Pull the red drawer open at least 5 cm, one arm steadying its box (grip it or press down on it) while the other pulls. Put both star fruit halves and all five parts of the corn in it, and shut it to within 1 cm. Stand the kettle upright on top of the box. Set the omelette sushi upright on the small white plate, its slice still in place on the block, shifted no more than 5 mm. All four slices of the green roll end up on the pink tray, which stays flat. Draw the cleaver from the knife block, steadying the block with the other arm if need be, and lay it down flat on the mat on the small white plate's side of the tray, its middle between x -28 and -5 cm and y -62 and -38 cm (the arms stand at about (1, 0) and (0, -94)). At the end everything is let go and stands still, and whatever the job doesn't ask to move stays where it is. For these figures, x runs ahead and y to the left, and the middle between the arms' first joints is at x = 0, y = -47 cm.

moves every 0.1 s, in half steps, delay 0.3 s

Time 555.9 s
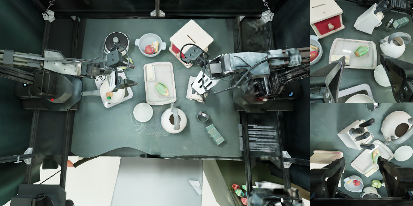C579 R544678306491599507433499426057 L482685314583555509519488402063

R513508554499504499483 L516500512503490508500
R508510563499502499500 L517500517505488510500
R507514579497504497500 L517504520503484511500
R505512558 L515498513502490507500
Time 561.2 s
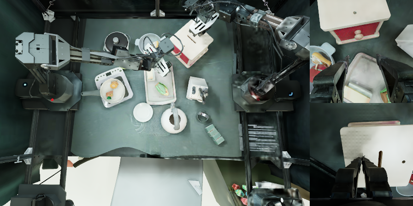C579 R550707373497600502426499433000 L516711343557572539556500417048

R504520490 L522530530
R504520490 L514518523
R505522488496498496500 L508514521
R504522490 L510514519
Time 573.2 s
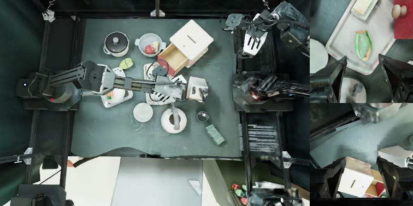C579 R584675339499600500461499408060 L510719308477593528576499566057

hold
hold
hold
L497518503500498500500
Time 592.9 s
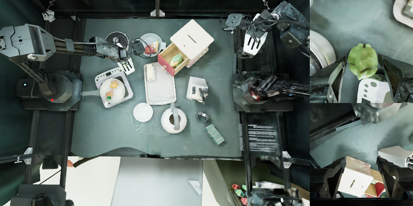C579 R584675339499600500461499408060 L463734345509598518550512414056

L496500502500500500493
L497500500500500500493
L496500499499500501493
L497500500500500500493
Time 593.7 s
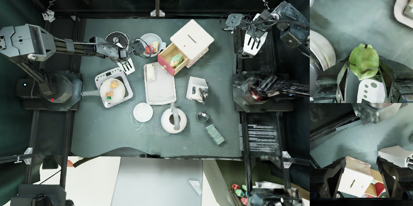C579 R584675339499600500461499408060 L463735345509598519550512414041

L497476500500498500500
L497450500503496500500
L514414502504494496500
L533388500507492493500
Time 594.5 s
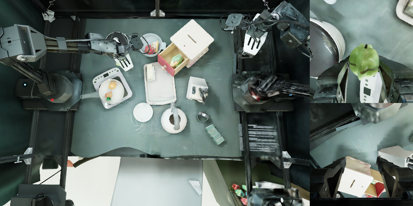C579 R584675339499600500461499408060 L461723346504598520554515417041

L593452497504496493500
L593454497505496494500
L596454497507498493500
L593456497505498491500
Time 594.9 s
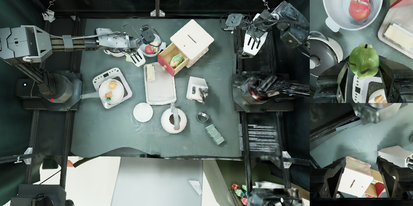C579 R584675339499600500461499408060 L476712347506597523558515420041

L595456496505498491500
L598458499505498491500
L595460496507498493500
L596468494505496491500
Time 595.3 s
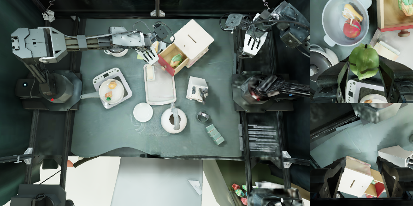C579 R584675339499600500461499408060 L489707348506597525561516423041

L593474495506496490500
L583476494505496491500
L570474490505498491500
L558478492505500491500
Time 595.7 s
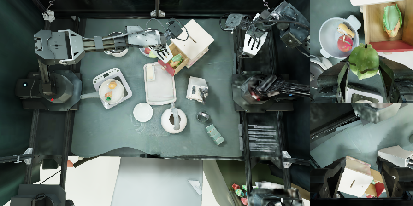C579 R584675339499600500461499408060 L503705349506596527564517425041

L551478491505500491500
L545478492505500491500
L542476489504500490500
L538474488504502490500
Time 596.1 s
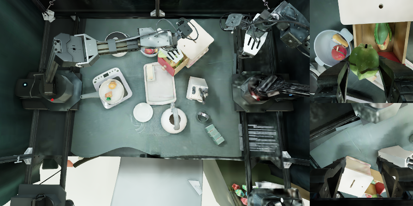C579 R584675339499600500461499408060 L512706349505596528566518427041

L533476490502502491500
L535476488502502491500
L535476488505502491500
L530474487505502491500
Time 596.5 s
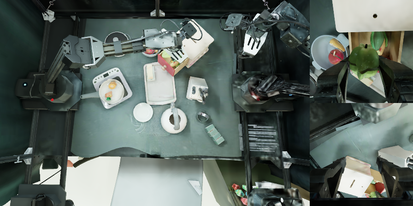C579 R584675339499600500461499408060 L516707350505595529567518428041

L525470487504502490500
L519470488502502491500
L518470489502502491500
L518470489502502491500
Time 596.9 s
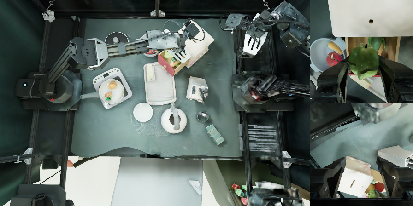C579 R584675339499600500461499408060 L519707350505595530567519428041

L518470489502502491500
L513476488501502493500
L507484493
L504486496
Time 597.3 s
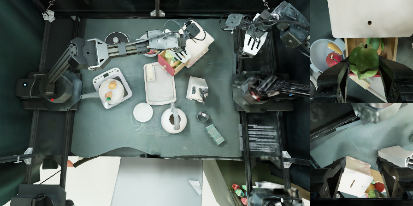C579 R584675339499600500461499408060 L520706350506595530567518428041

L501486501
L503486500
L501490501
L500492503
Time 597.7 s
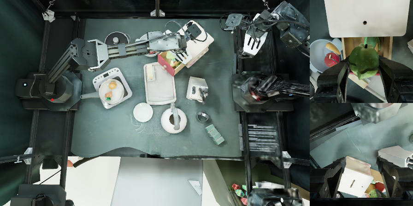C579 R584675339499600500461499408060 L521705348508595530567518427041

L501492501
L501494501
L499496501
hold
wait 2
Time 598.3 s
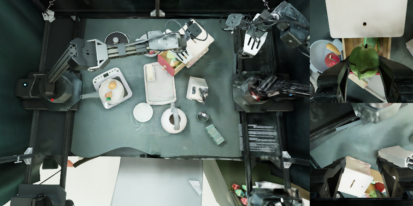C579 R584675339499600500461499408060 L521704348509595530567517428041

L497504500
hold
L497504500
hold
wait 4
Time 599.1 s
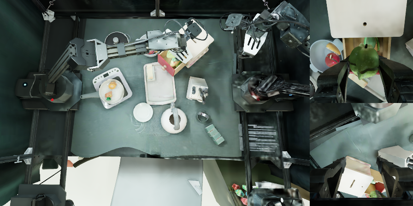C579 R584675339499600500461499408060 L521704348509595530567517428041

hold
L499516504
L500532508
L498544509
L495550509
L494548513
L494540516
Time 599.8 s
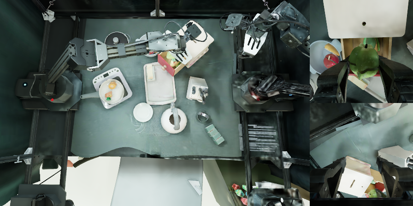C579 R584675339499600500461499408060 L521708348510595530566517427041

L495532517
L497522516
L498520514
L498524514501498501500
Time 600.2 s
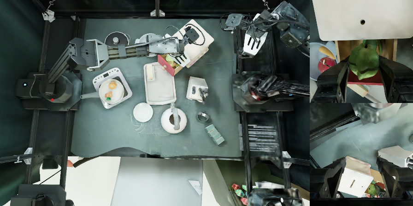C579 R584675339499600500461499408060 L521714349510595530566517427041

L498530514
L497534516
L498534517
L495538517
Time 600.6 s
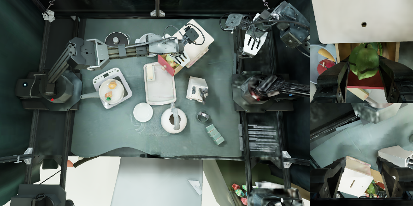C579 R584675339499600500461499408060 L521715350511594531566516427041

L495536514498498506514
L495530512499498504506
L495528509
L496526507
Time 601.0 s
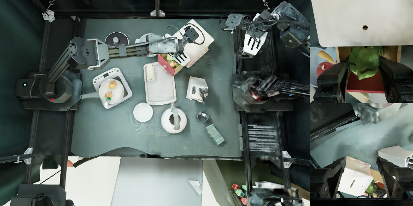C579 R584675339499600500461499408060 L522716351512594531566516427043

L495524506
L495526506
L495522506
L497514503
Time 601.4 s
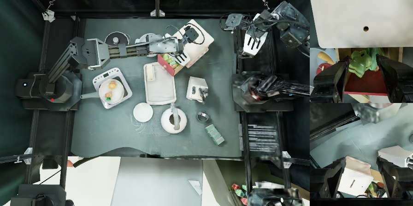C579 R584675339499600500461499408060 L522717351512594531566516427047

L499508501
L499504501
L499504501
L499504501
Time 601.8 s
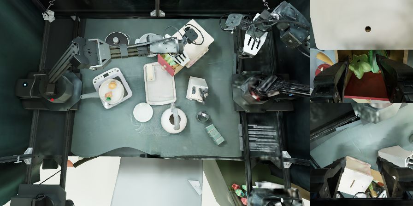C579 R584675339499600500461499408060 L521719352511594531566517427047

L499504501
L499504501
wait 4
L495478493
L494456486
L490424472504504493500
L488392460506506481500
L474394445510510471500
L466412433512512465500
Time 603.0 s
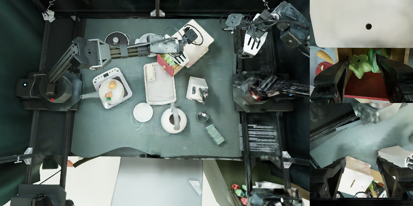C579 R584675339499600500461499408060 L520719351508595531567518427046

L471438431511514470500
L462462434510514471500
L455480433508512473500
L457486437510512474500
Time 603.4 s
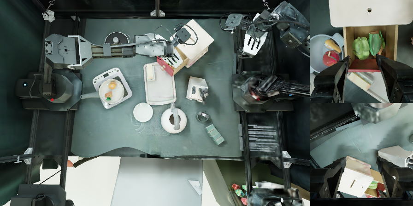C579 R584675339499600500461499408060 L514707345521591535567513427046

L470506449511514472500
L482522460511516472500
L490528469510514474500
L496512478506512481500
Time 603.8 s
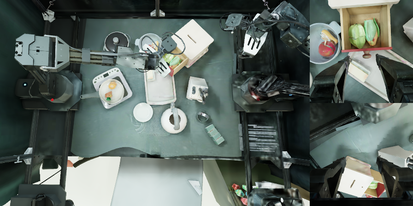C579 R584675339499600500461499408060 L506707337535585539566507425046

L503508481506512487500
L506508487505510488500
L508510488504510490500
L508510485504510493500
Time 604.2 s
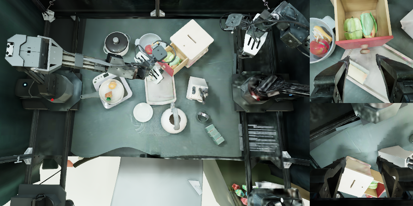C579 R584675339499600500461499408060 L504713334546579541563503423046

L505514486504508496500
L504518487503506497500
L502520489503506497500
L504520487503506497500
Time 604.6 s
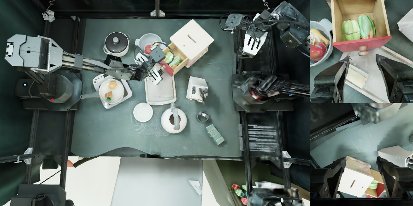C579 R584675339499600500461499408060 L505715334552575541561500421046

L504514487501506499500
L501508487503506500500
L498504487
L498504487
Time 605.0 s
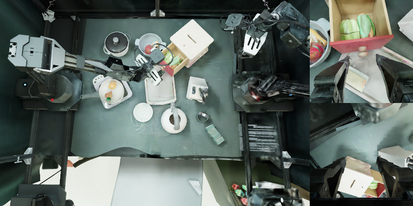C579 R584675339499600500461499408060 L506717334555573541561499421046

L499502486
L499502486
L501500487
L501502490
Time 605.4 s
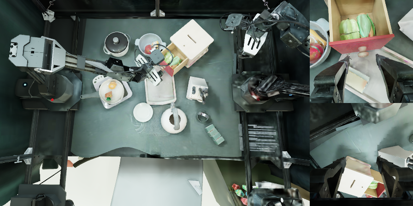C579 R584675339499600500461499408060 L506718334555572541560500420046

L501500496
hold
hold
hold
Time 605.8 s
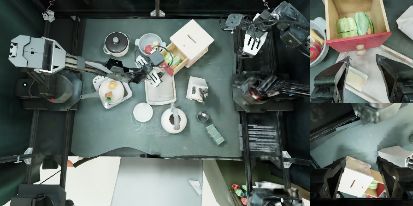C579 R584675339499600500461499408060 L506718333555573541559500419046

hold
L516502515
L532502531
L549498547
L559494560
L561494567
L561494567
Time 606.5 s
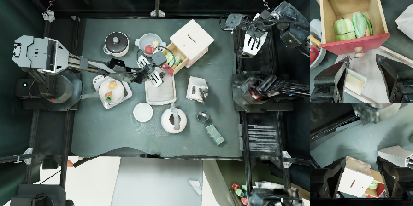C579 R584675339499600500461499408060 L509719334555573540558501418046

L541492547
L535492545
L539490540
L541488542
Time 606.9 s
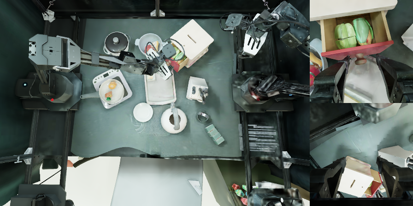C579 R584675339499600500461499408060 L518720343555573540558501418046

L528488535
L525486533
L520488531
L522486530
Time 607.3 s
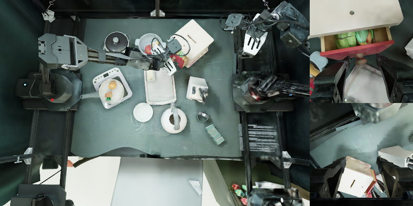C579 R584675339499600500461499408060 L524721348555574540558501419046

L520484529
L520484529
L517486529
L517486529
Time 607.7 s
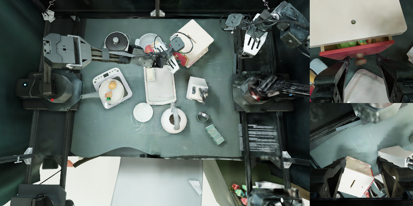C579 R584675339499600500461499408060 L526721350555574540558501419046

L514486526
L511484523
L507484519
L505484518
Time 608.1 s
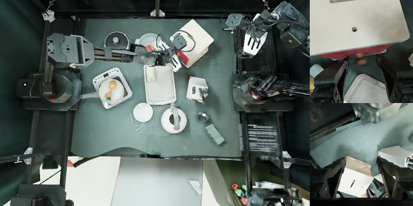C579 R584675339499600500461499408060 L528721352555574540558501419046

L505484518
L505482518
L502488515
L502488510
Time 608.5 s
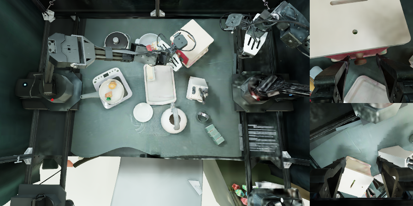C579 R584675339499600500461499408060 L529721352555574540558501419046

L503494503
L503494503
L501494501
L500496503
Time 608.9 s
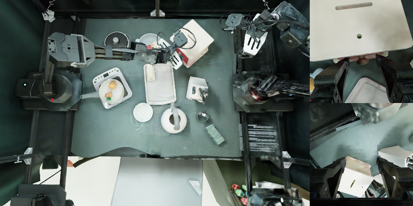C579 R584675339499600500461499408060 L529720354555573541559500419046

L501496501
L501494501
L501494501
hold
L500496503
L501496501
hold
L501496501
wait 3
R482502481500510500500 L484486488492490503500
R464504462499518501500 L465472477482478508500
R447508448499520501500 L460466467479472508500
R441508442500520500500 L462468461479474508500
R441508442500520500500 L469476456481478507500
R441506442500522500500 L467482452481478507509
R439504445499524501500 L466484451481478507509
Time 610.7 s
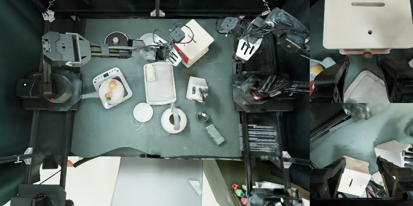C579 R578675332498600499450498413060 L523716354547578541569497428046

R437502444500524503500 L462488453481478507505
R455500463500516503500 L474494463488486505500
R457500461501514501500 L469500462486488506500
R449500458501520501500 L458508457484484509500
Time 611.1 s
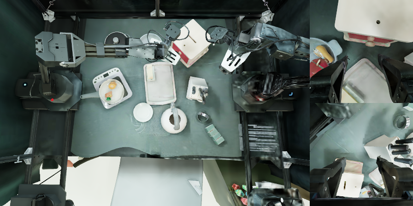C579 R568677322499600499437498423060 L517712350538584539580492440054

R440502444501522501500 L448510453481480510500
R457500461500514503500 L461510460488488508500
R457500461500514503500 L461510463486488509500
R449500458500522503500 L457514459484484509500
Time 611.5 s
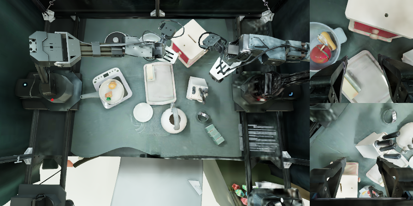C579 R560678314499600498427498431060 L512710348532588536586489450054

R440500444501524501500 L449514458481480510500
R458498460500514503500 L461514465486486509500
R457500461500514503500 L460514467486486509500
R448502456500518503500 L453516466484482512500
